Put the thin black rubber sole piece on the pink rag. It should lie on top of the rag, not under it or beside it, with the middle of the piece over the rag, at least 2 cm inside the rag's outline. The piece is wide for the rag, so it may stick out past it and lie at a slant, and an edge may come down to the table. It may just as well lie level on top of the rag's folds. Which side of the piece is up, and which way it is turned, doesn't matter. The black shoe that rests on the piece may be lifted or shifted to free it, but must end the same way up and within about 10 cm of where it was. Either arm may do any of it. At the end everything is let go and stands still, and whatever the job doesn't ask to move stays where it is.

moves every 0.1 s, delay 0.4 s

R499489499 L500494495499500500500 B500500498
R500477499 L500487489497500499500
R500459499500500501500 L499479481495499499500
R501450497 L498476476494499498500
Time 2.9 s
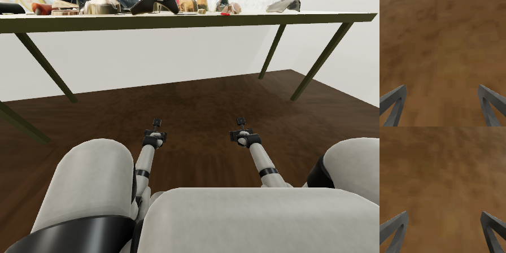C546 R581653386511564576598480503089e574602268 L443654384487564575598521499089e455602265

R500443497500501501500 L498474474494499498500
R501443496499501501500e501497507 L497473473494499499500
R501440498500501501500 L499473473494499499500
R499439499500500501500 L499473473493499498500
R497439498500500502500 L499472473493500498500
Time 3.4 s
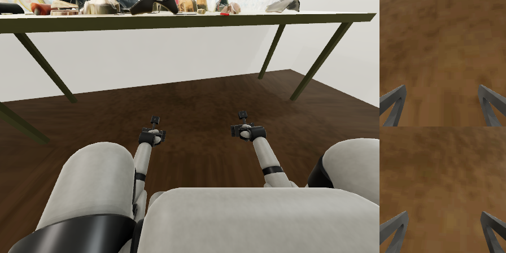C546 R579637385509566574598482504089e576602267 L443643376487569571598520499090e452603260

R497439498 L500471474494500498500
R497439498500500502500 L501472474494500498500
R495439498 L501473473494500498500
R496437499503499502500 L501471474494500498500
R503459498500501499500 L499482485496499500500
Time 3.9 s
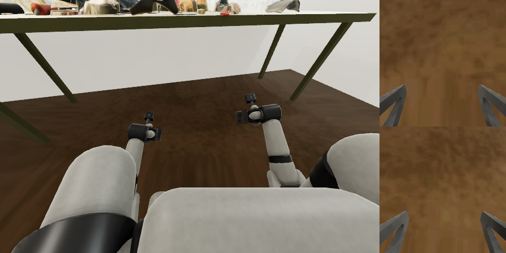C546 R579609382510569572599484503089e577598273 L442628363487576563598518499090e448603255

R506463498501500499500 L496479483495499500500
R502474496497501500500 L497484487496499500500
R500461497501498500500 L497477484496499500500
R500469497500499501500 L500483489497500499500
R503479497497503499500 L500489494
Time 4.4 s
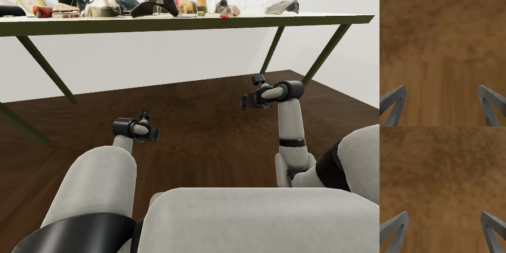C546 R577588381506568573599488503089e581591282 L443620352490582557599514498090e444601254

R502469497500501500500 L500483488496500499500
R501473497499501500500 L499484488497500500500
R499481497497502499500 L500489495
R502468497500500500500 L502482488497500498500e508474490
R499473497499500501500 L500485487496499499500e511475491
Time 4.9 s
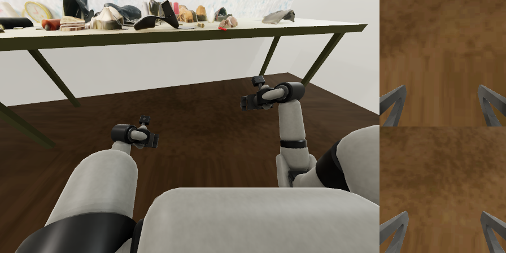C546 R576590380505569572599489504089e582591281 L442626346490584553599513498090e443602249

R502480498497503499500 L502488495
R503468498500501499500 L502483489497500498500
R499473496497501500500 L500484487496500499500
R499460497502499501500 L500475485496500499500
R502468497500501500500 L501482489
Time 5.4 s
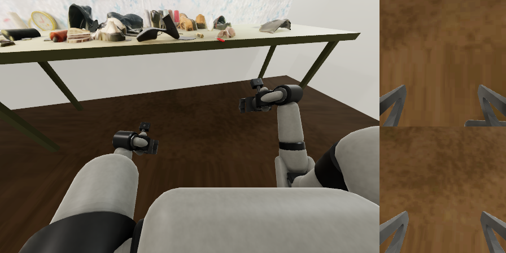C546 R575592379504570571599490504089e581592280 L442633342489586550599513499090e444603244

R501479496497503499500 L501490493
R502470497500501500500 L501482488497500498500e506471490
R499474497499500501500 L501484488497500499500e508472490
R500479498497502499500 L502488495
R501467498500500500500 L501483488497500498500
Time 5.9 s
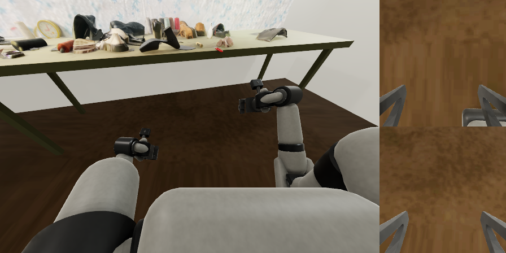C546 R575593378504570572599491504089e580593279 L442639337490588546599512499090e445604240

R500473497499500501500 L501484487496500498500
R501481497497502499500 L500488495
R502469497500501499500 L501482489497500499500
R500473496497501500500 L500484487
R499460497502499501500 L500476484496500499500
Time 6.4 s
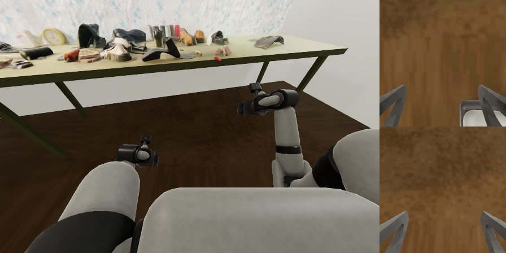C546 R573596377502571570600492505089e579595278 L442646332491590542599510499089e447604236

R501468498500501500500 L500483488
R501479497497503499500 L500489494
R502470497500501500500 L501482488497500499500
R499474496499500501500 L501483487
R500480497497501500500 L501489494
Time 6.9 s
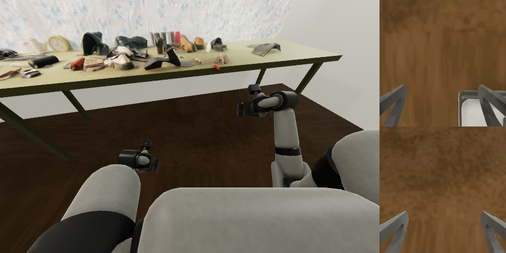C546 R573597376502572570600493505089e578596277 L442652327492592538600509499089e447604232

R502468498500500500500 L500483488497500499500
R501472497497502500500 L501483487497500498500
R499460497502499500500 L500475484496500498500
R501468497500500500500 L500482489e505469494
R501479497496502499500 L501489494e506470496
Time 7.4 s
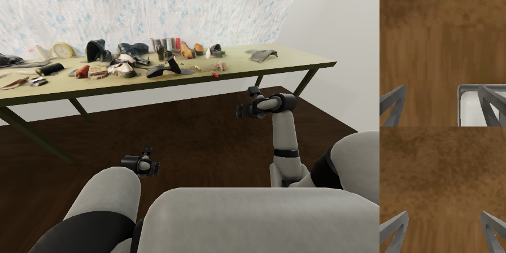C546 R573601375502573568600494503089e577597276 L442660323492593535600509499089e447604230

R502471497500501500500 L501483487497499499500
R501473497499501500500 L503483488
R499479498497502500500 L501489494
R500469498500500501500 L500482489498500499500
R499471496497501500500 L501481490
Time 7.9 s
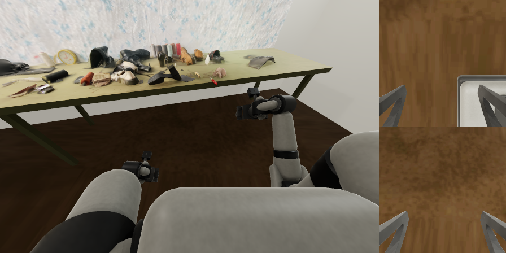C546 R572602374502573568600495503089e577597275 L441666317493595531600507499089e448604227

R499460497502499500500 L501475485496500498500
R502469498500501500500 L500483488496499499500
R501479497496502499500 L501489494
R502470497499500500500 L501482487497500499500
R501473497499501500500 L500480490
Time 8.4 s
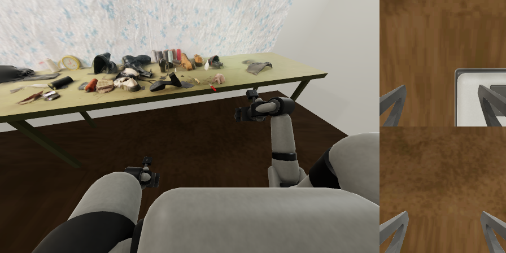C546 R571603373500574567600497504089e576598274 L442672312494596528600506499089e449604224

R500480497497502499500 L500487496
R502468497500501500500 L500483488497499499500
R499472496497501500500 L501481491
R499460498502499501500 L500474486497500498500
R502469498500501500500 L500482488497500498500
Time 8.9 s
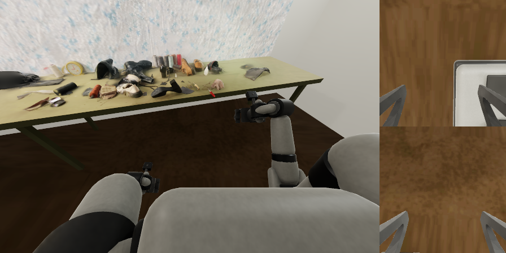C546 R571605373500575567600497503089e576599273 L442679307495597523600505500089e449604222

R502479497496503499500 L500489494
R502470497500501500500 L500482488497500499500
R500473497499500501500 L501481491
R500479498497501499500 L501487496
R501469498500500500500 L500482488497499499500
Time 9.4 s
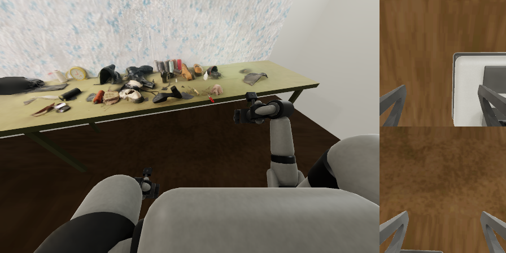C546 R570606372499575566600498503089e575600272 L442686302496598519600504500089e449603221

R499471497497501500500 L501480491
R499461498502499500500 L501475487497500498500
R502472497499501500500 L501483489497500498500
R500482497496502500500 L502489495
R501473496499501500500 L501483489498499499500
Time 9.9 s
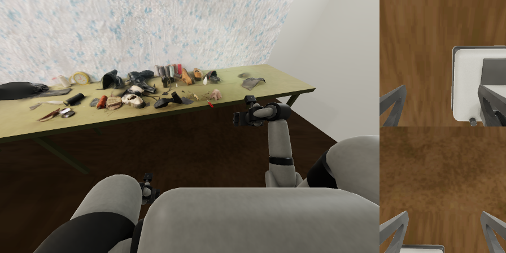C546 R569609370498576565600499503089e574601271 L441693297497599515600503500089e449603222

R501474496497502500500 L501481493
R500469498 L501481492498500499500
R501470498499500500500 L500481489497500499500
R501477497497501499500 L502484495
R501487498497501499500 L501492498
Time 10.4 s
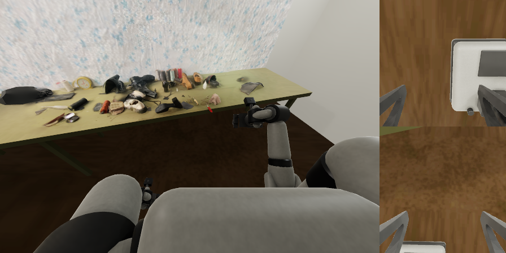C546 R569611369498577564600501502089e573602270 L441699292498599511600502501089e450604222

R502495498 L502494501
R502498499 L502496503
R503499499 L503499503
R502499499 L502499502
R502499499 L502499502
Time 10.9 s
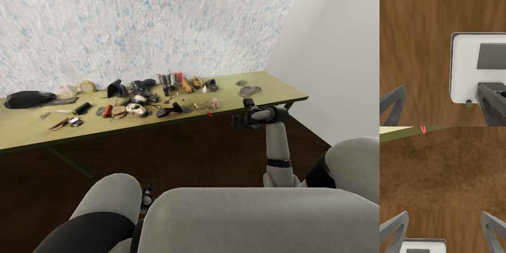C546 R568613369498578562600501502089e572602270 L441705288498600508600502501089e450604223

R502499499
R501498499
R501498500
R501498500
R501498500
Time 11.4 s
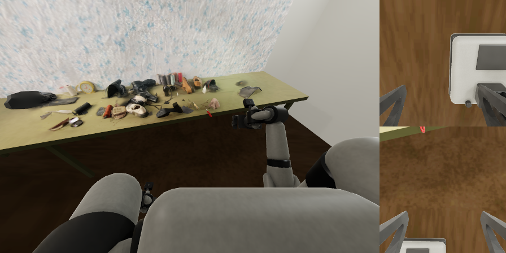C546 R569614369499579562600500502089e572602270 L442705288499600509600501501089e450604223

R500498500
R500498500
R500498500 B505500504
B510500508
B515499510
B518499511
B519499511
B519499511
B519498511
B519498511
B519498512
B519498512
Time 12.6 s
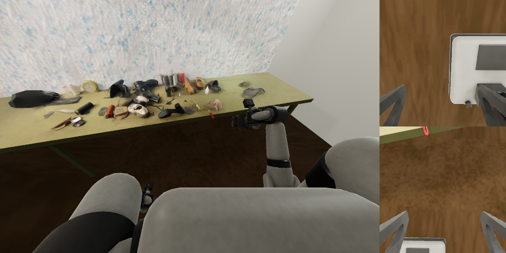C546 R569614369499579562600500502089e572602270 L442705289499600509600501501089e450604223

B519498511
B519498511
B519498511
B519498511
B519498511
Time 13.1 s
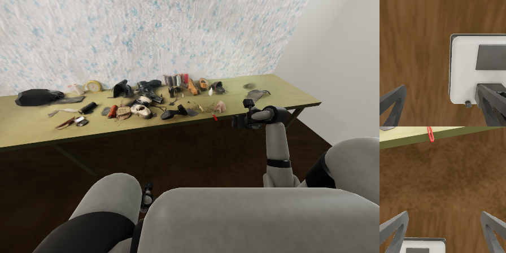C546 R569614369499579562600500502089e572602270 L442705289499600509600501501089e450604223

B519498512
B519498512
B519498512
B519498511
B519499511
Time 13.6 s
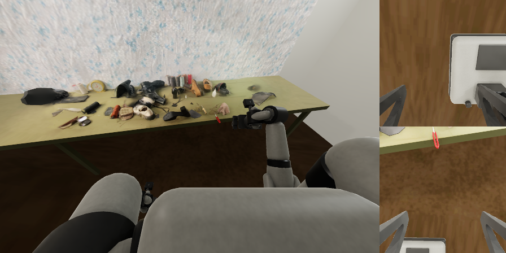C546 R569614369499579562600500502089e572602270 L442705289499600509600501501089e450604223

B519499511
B519499512
B519499512
B520499512
B520499511
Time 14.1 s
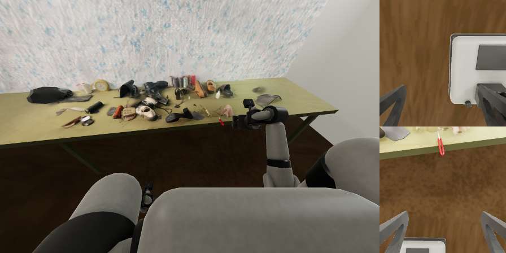C546 R569614369499579562600500502089e572602270 L442705289499600509600501501089e450604223

B520499511
B519500511
B519500511
B519500512
B519500512
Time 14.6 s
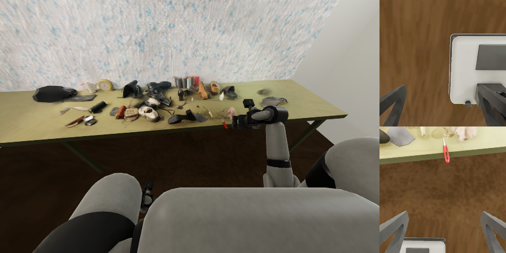C546 R569614369499579562600500502089e572602270 L442705289499600509600501501089e450604223

B519499512
B519499511
B519499511
B519499511
B520500511
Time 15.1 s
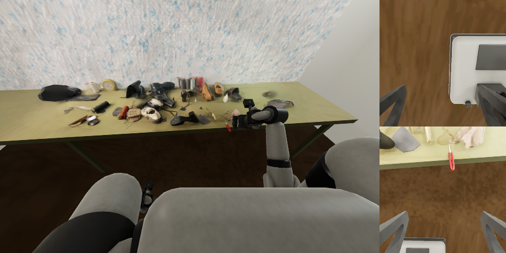C546 R569614369499579562600500502089e572602270 L442705289499600509600501501089e450604223

B520500511
B520500512
B520500512
B519499512
B519499511
